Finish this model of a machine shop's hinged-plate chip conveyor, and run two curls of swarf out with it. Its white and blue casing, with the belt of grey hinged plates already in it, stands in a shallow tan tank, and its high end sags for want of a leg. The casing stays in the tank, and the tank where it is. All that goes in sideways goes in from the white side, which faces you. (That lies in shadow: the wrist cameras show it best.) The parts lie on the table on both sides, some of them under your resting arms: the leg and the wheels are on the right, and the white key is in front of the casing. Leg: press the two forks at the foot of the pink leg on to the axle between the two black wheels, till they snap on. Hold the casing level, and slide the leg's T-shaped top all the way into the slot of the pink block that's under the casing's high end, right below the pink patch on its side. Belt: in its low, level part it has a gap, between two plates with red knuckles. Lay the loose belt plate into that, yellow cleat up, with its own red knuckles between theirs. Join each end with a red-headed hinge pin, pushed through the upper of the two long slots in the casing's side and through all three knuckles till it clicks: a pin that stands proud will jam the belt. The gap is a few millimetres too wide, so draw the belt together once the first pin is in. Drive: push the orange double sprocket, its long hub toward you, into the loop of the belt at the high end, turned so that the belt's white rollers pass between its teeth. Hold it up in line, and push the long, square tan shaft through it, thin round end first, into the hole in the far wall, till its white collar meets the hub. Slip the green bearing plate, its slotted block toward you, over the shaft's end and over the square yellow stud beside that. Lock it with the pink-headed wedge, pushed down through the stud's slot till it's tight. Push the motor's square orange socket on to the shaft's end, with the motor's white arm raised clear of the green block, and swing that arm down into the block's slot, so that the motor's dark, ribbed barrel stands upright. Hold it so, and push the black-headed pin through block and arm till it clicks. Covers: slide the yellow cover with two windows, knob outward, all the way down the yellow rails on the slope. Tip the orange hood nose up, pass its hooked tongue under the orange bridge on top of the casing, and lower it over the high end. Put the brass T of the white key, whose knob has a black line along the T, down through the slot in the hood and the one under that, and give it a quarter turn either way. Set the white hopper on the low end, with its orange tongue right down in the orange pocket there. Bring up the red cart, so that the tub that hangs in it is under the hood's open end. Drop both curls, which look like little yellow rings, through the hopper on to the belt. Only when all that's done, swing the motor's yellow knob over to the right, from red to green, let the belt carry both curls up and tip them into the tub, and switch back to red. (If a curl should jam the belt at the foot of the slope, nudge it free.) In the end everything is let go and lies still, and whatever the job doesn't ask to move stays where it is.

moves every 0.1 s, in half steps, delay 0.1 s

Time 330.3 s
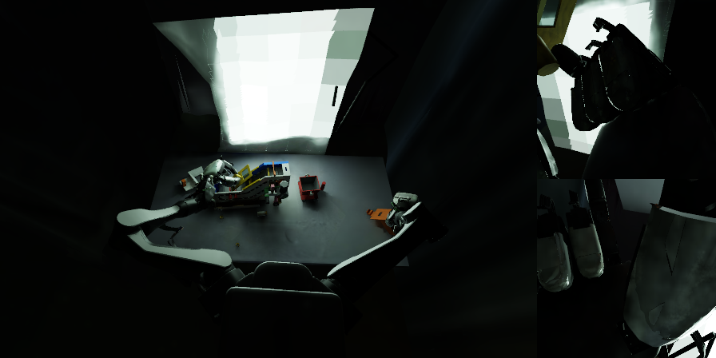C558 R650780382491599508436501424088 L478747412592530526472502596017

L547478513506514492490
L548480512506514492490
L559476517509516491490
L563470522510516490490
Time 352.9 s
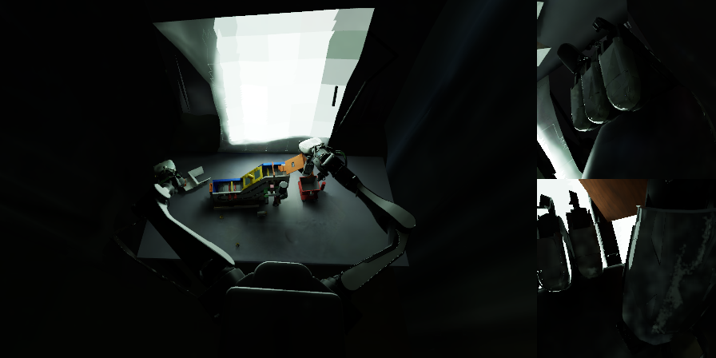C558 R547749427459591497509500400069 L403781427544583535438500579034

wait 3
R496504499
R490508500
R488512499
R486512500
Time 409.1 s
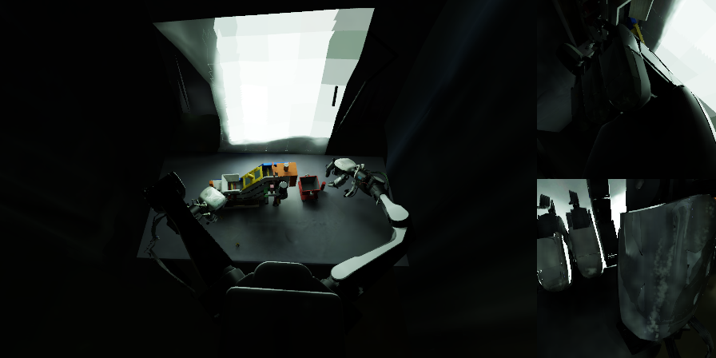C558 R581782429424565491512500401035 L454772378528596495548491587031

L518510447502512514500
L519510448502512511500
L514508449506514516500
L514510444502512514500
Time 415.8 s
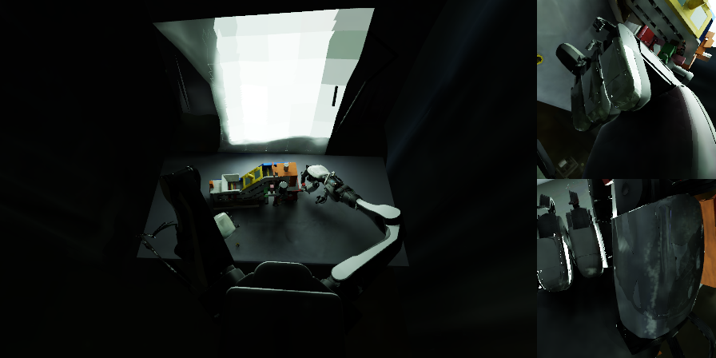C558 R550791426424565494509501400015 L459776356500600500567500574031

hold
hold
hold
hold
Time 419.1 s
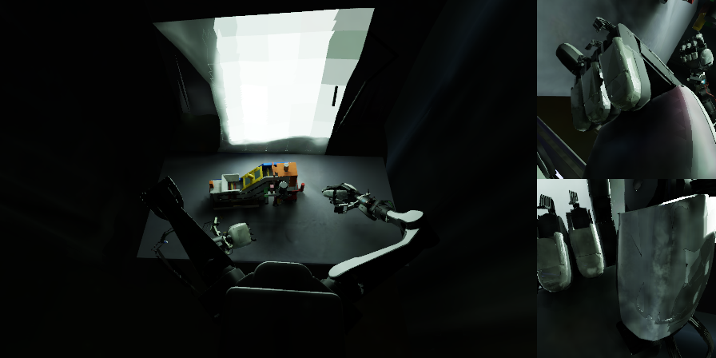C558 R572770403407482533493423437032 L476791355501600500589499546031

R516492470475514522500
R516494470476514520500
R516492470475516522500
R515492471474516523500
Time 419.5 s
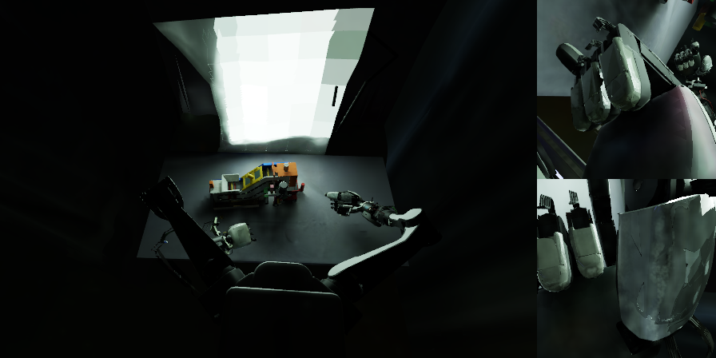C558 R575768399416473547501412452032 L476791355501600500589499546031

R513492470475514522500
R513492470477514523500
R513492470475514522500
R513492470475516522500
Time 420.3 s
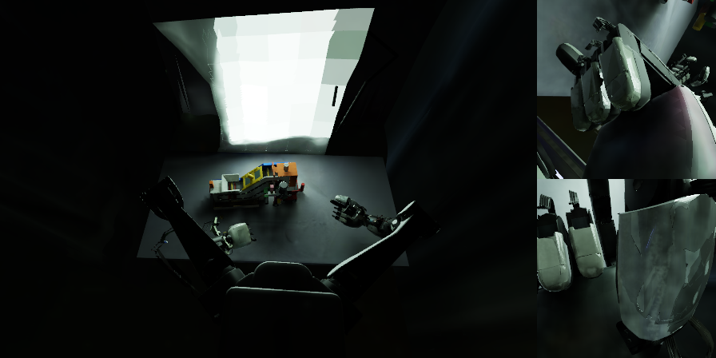C558 R580764391441469575526405481032 L476791355501600500589499546031

R512490472474516523500
R511490474477516523500
R505494482486508512500
R504494483485506511496
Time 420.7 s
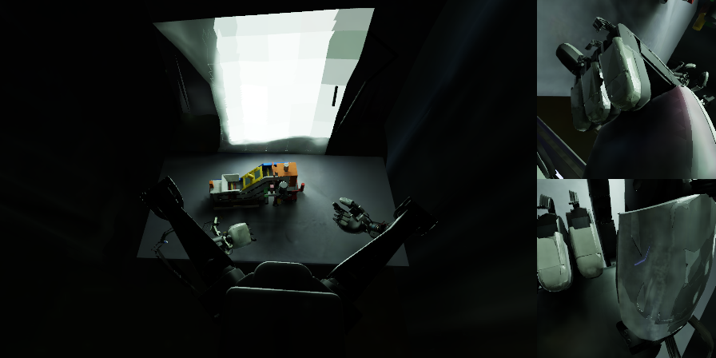C558 R582762387454473584538408492032 L476791355501600500589499546031

R508494486482510515500
R504492483486508512500
R502496487491504509500
R504496491491504509500
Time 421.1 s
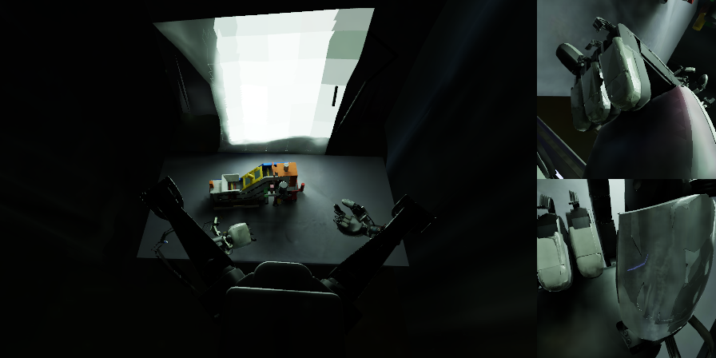C558 R583761384461477589546411498032 L476791355501600500589499546031

R506496492489508509500
R504496488489508509500
R504494488488506511500
R502496490490504508500
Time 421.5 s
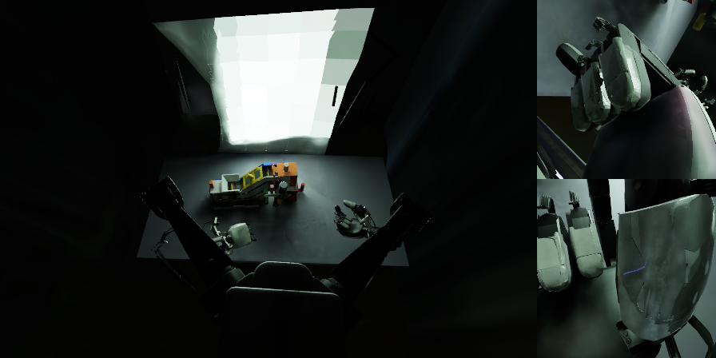C558 R585760383468482593552415501032 L476791355501600500589499546031

R500498493
hold
hold
hold
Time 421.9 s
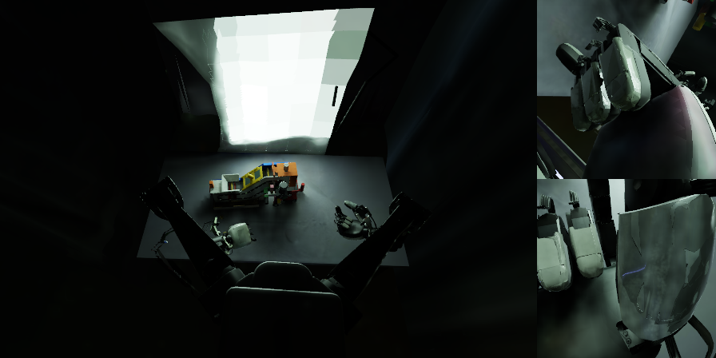C558 R585760383468483593553415503032 L476791355501600500589499546031

L500522500500502500500
L500538500500506500500
L502536497
L501530498
L501526498
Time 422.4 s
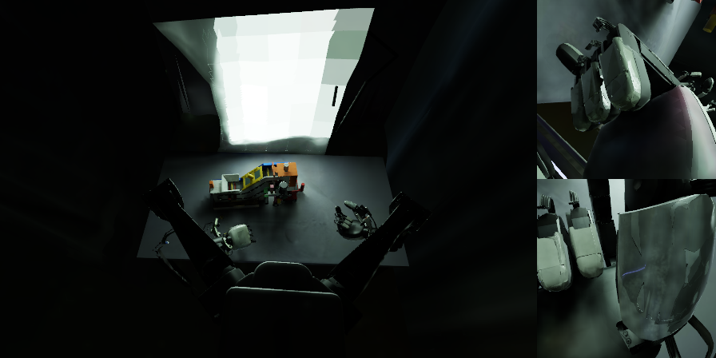C558 R585760382468483593553415503032 L475796355501600500590499544031

L501526498500502500500
L502518497
L502516497
L501514498
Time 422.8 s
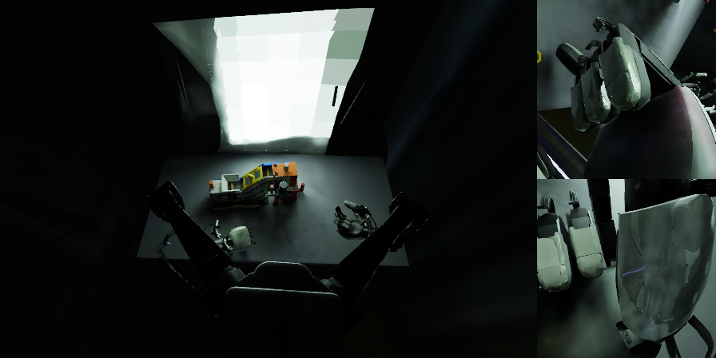C558 R585760382468483593553415503032 L476800355501600501590499543031

L501514498
L501514498
L501512498
L501510498
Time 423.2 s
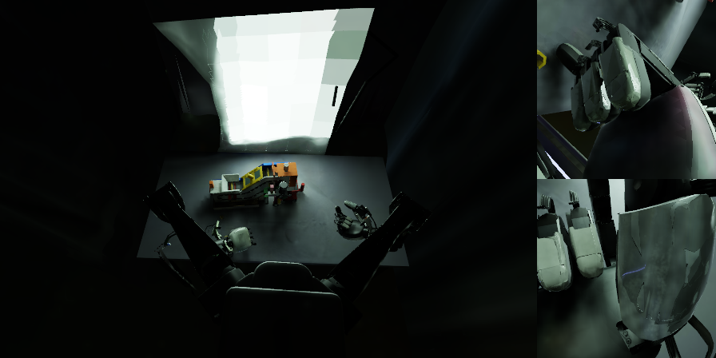C558 R585760382468483593553415503032 L476802355501600501590499543031

L500510497497502500476
L500512497497502500476
L500510500499500502477
L504504501500500500486
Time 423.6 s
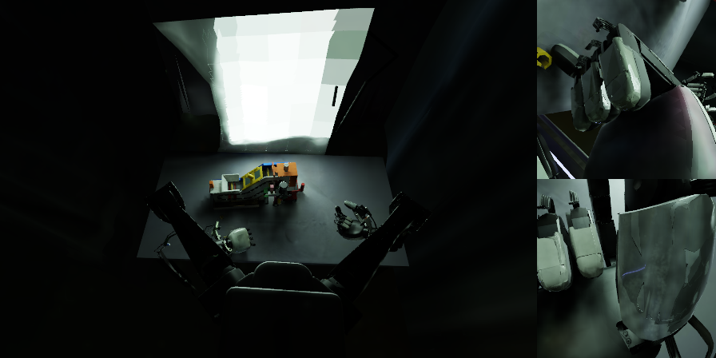C558 R585760382468483593553415503032 L475803355500600501591500542013

L502502497498500499492
L500502497498500499492
L500502497500500500492
hold
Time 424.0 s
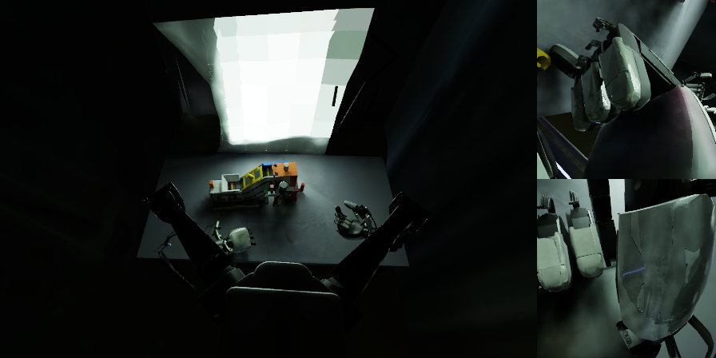C558 R585760382468483593553415503032 L475803355501600501591499542013

hold
hold
hold
L501470498
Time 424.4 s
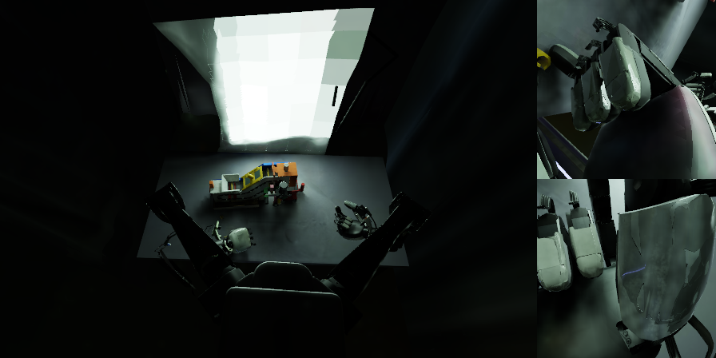C558 R585760382468483593553415503032 L475803355501600501591499542013

L502438501
L506418533501508498492
L510412563503514495492
L506418589508518496492
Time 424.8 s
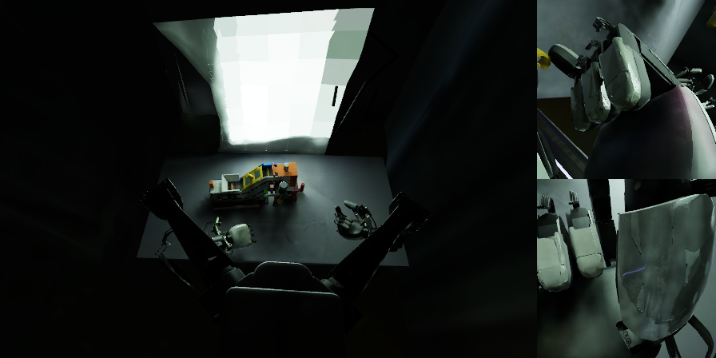C558 R585760382468483593553415503032 L478791358505600496592497539013

L500426598508518499492
L493432605513518502492
L489434607513518502492
L485446599513514502493
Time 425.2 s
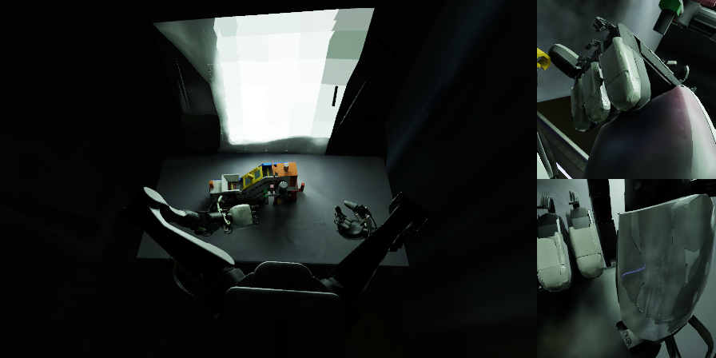C558 R585760382468483593553415503032 L480777374508600495596493528013

L479456593517512504493
L479464576510510502493
L479468576510512502493
L478472577508514503493
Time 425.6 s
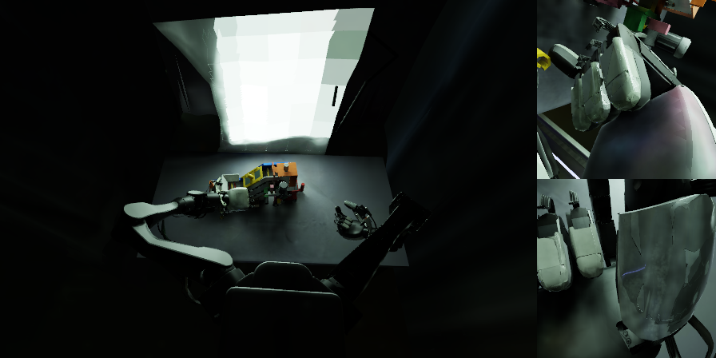C558 R585760382468483593553415503032 L476770389507600500598493521013

L478474577508512503493
L478482580507512505493
L477488579503514507493
L481492577503514507493
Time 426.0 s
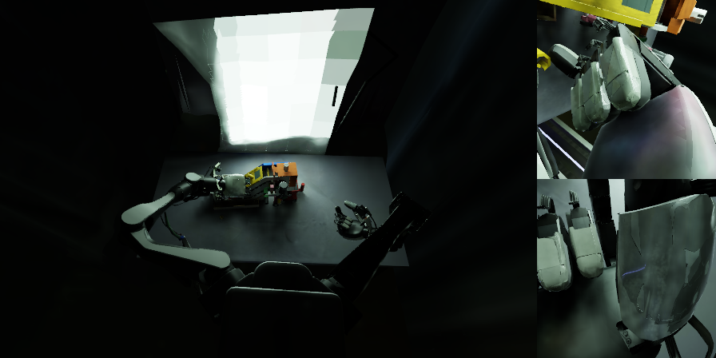C558 R585760382468483593553415503032 L473766403504600500599496512013

L488496548502508504493
L492508536500506503493
L494516533498508503493
L493518539499506504493
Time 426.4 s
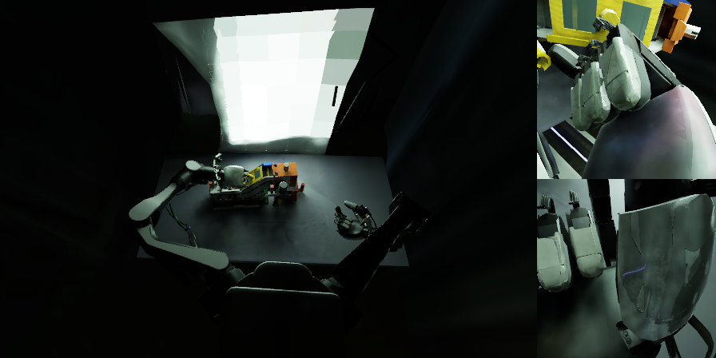C558 R585760382468483593553415503032 L471767412501600501600498507013

L493514531
L496508519
L497512508
L499514502
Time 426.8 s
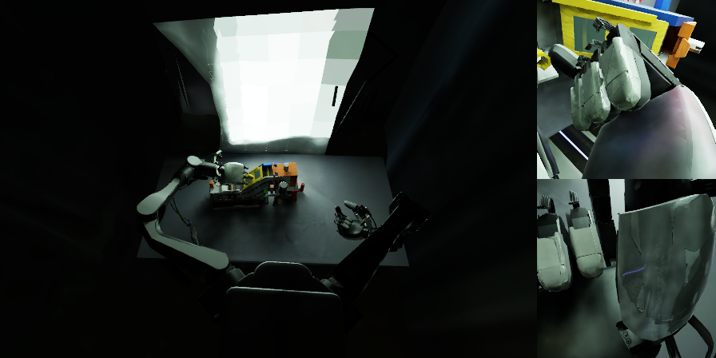C558 R585760382468483593553415503032 L470770416500600501600500506013

L500516497
L500512500
L498510499
L497510500
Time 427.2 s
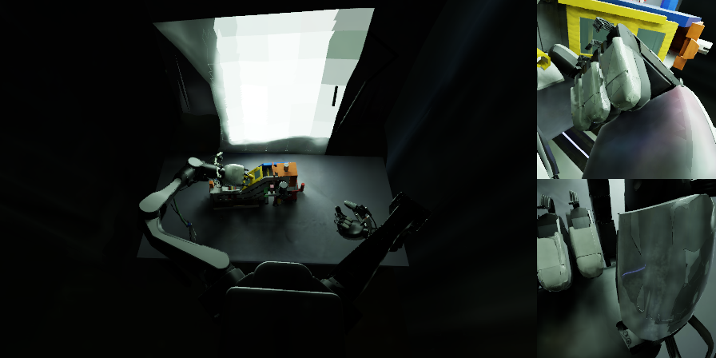C558 R585760382468483593553415503032 L470773416500600500600500505013

L497510500
L499508502
L499504502
hold
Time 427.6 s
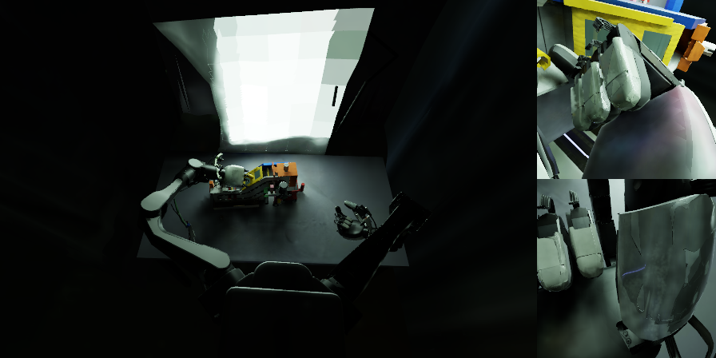C558 R585760382468483593553415503032 L470774416500600500600500505013

hold
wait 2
L497498500500500500519
L497498500499500502519
L499500502499500502515
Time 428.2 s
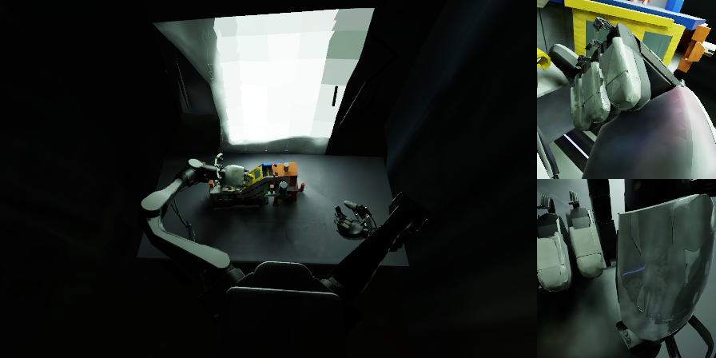C558 R585760382468483593553415503032 L470774416500600500600500505017

L500500500500502500509
L501500498500502500506
L501500498500500500505
hold
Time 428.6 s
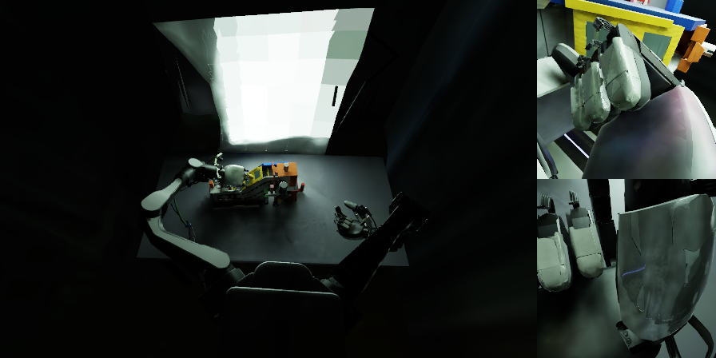C558 R585760382468483593553415503032 L470774416500600500600500505021

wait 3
L500468500
L500436500
L499428473506508495506
L494442442511516491506
L493480419518516488508
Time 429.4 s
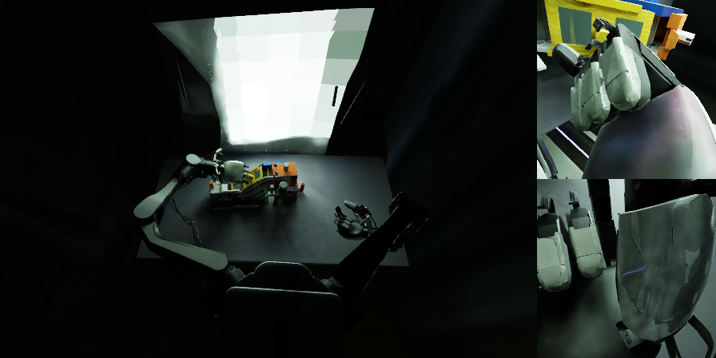C558 R585760382468483593553415503032 L470763411503600503600497500023

L494504418524510483507
L492514438511502488506
L483530451501492498507
L479542463509490501506
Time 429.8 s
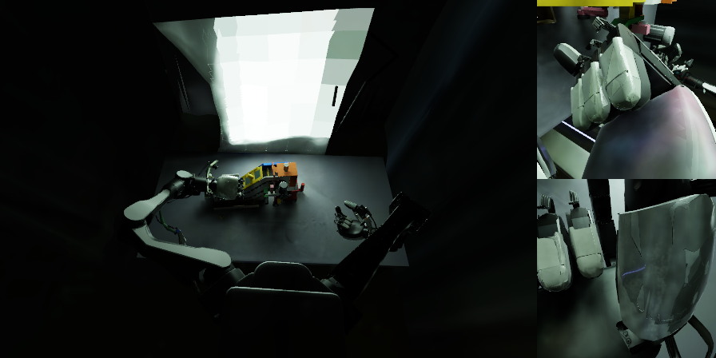C558 R585760382468483593553415503032 L469764401512598518599489495026

L473560447505490503505
L485540463499492502505
L483540469498490503506
L476546476509488504506
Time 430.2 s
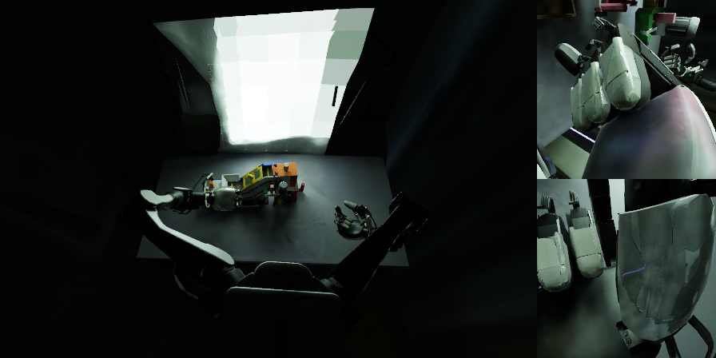C558 R585760382468483593553415503032 L465773395508597525600492500028

L466560464504486508505
L483544469499490502500
L487534476500492500505
L484530484503492502505
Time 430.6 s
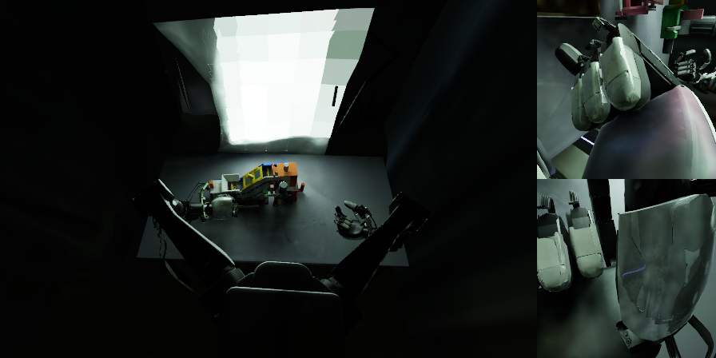C558 R585760382468483593553415503032 L459782390502596529600496506029

L485532482502494504505
L491526484503494502505
L492520487
L492516490500496500500
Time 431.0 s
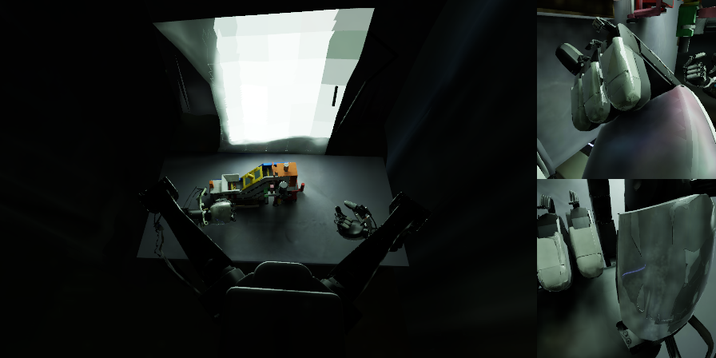C558 R585760382468483593553415503032 L456787387498595532599499510031

L495514494
L496512495502498501500
L495510497502498501500
L493510495502496501500
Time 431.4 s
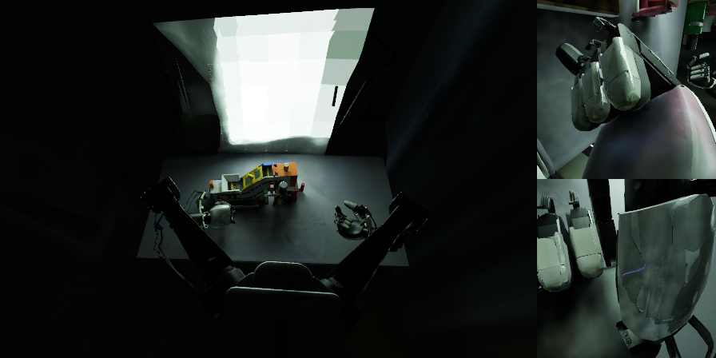C558 R585760382468483593553415503032 L455789386497595532599500511031

L493510495
L496508495
hold
hold
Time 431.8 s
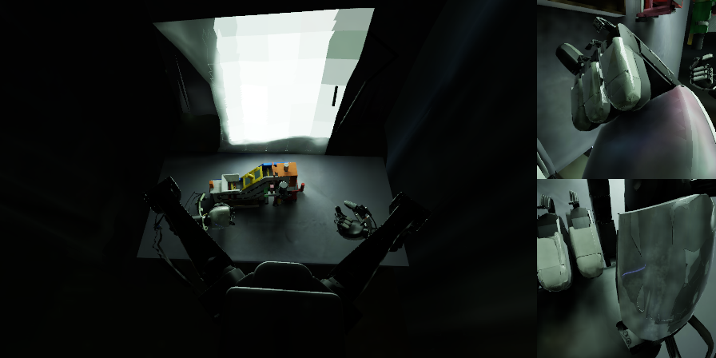C558 R585760382468483593553415503032 L455791385496594533599500512031

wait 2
L498520506503500500500
L499538509
L499536504
L500532503500498500500
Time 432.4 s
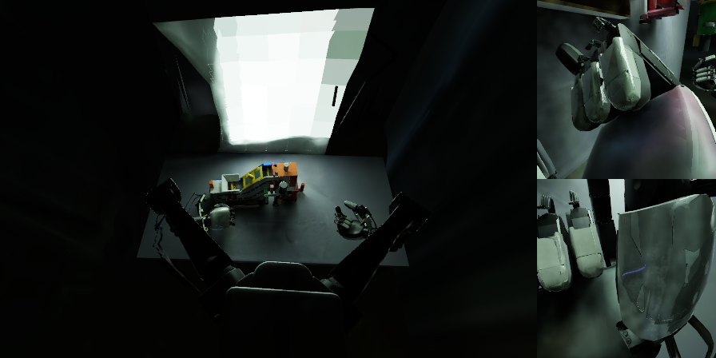C558 R585760382468483593553415503032 L454796386497594533599499513031

L501526506
L500524507
L499518504
L499516504
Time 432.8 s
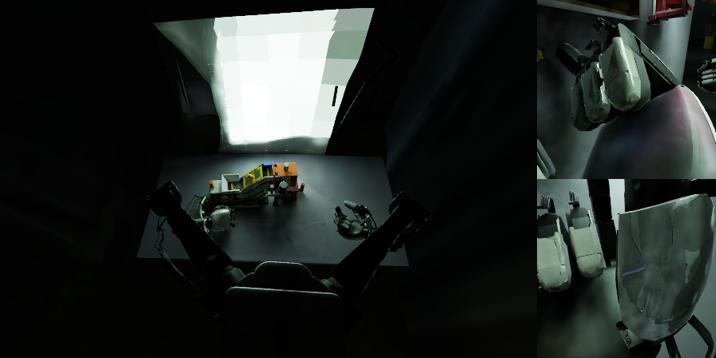C558 R585760382468483593553415503032 L454800387496594534599499513031

L499514504
L500514503
L500512503
L500512503
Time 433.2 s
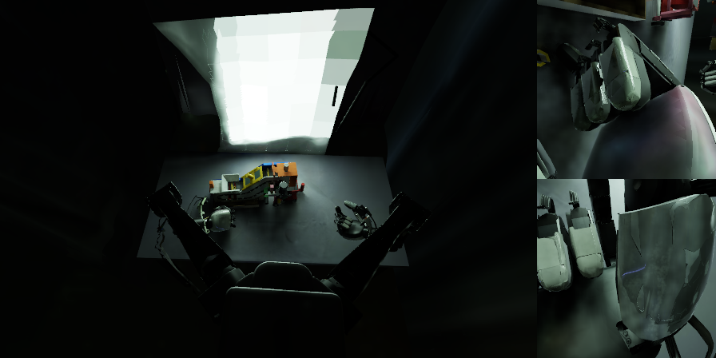C558 R585760382468483593553415503032 L454802388497594534599499513031

L500512503
L500514500499500502476
L500514500499498502476
L500512497498498503477
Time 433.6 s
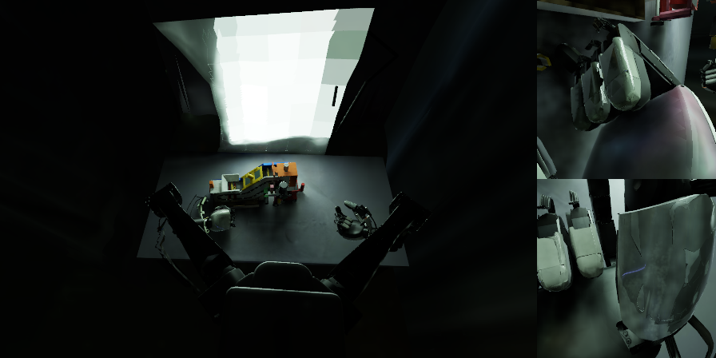C558 R585760382468483593553415503032 L454802389497593536599499513016

L500506497499500502487
L501506496499500502491
L500506497499500502491
L501506496497500500491
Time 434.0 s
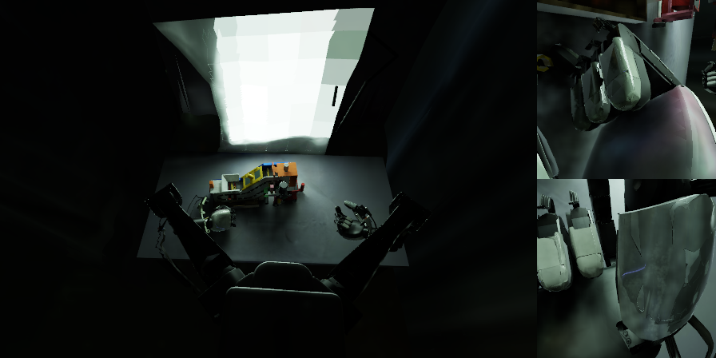C558 R585760382468483593553415503032 L454802389496593536599499513014

L501504496
L500504497
L500504497
L500504497
